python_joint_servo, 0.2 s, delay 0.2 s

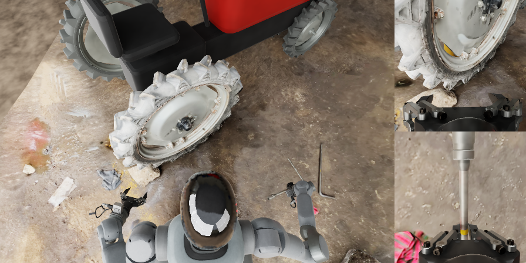R joints -67 43 31 68 -66 27 -43, 365 -604 82, 29 -10 -95, 91 35 24, 13. L joints 110 -81 -75 -135 -13 35 46, 291 335 380, 77 -22 -60, -25 -97 3, 97. Camera -99 35 1645, 51 -2 -86, -2 -100 1
right.servo_j([-1.164, 0.745, 0.539, 1.184, -1.153, 0.463, -0.747])
right.gripper.move(0.013)
left.servo_j([1.925, -1.418, -1.308, -2.364, -0.233, 0.613, 0.801])
left.gripper.move(0.097)

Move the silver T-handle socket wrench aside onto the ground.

right.servo_j([-0.973, 0.710, 0.397, 0.895, -1.254, 0.579, -0.536])
right.gripper.move(0.000)
